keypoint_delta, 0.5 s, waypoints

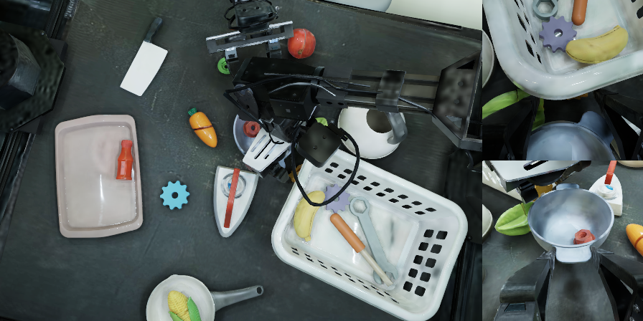R 39 700 242, 20 37 -91, -98 0 -21, 39. L 110 704 107, 43 78 -45, -64 -8 -76, 59. Camera 753, 1 99 16, 100 -1 0

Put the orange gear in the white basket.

R500500500494500499506500501 L507507490498500498502500506
